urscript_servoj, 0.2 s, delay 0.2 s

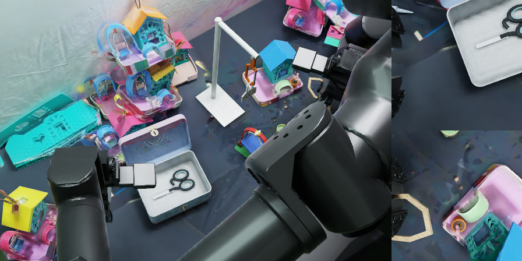R joints -32 -61 83 -131 -102 33 -79, 188 -211 82, 23 -16 -96, 38 -89 24, 5. L joints -34 75 -61 -101 -28 -12 -59, 354 389 107, 6 -3 -100, -76 65 -6, 35. Camera -22 469 1084, 33 -33 -89, -70 -71 0
servoj([-0.5545, -1.0595, 1.4539, -2.2911, -1.7865, 0.5816, -1.3813]) # right
rq_move(239) # right
servoj([-0.5886, 1.3165, -1.0580, -1.7547, -0.4906, -0.2029, -1.0296]) # left
rq_move(145) # left

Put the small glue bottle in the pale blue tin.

servoj([-0.4465, -1.0620, 1.4902, -2.3548, -1.5373, 0.4045, -1.4517]) # right
rq_move(255) # right
servoj([-0.6796, 1.1328, -1.0144, -1.4185, -0.6432, -0.5168, -0.9856]) # left
rq_move(143) # left
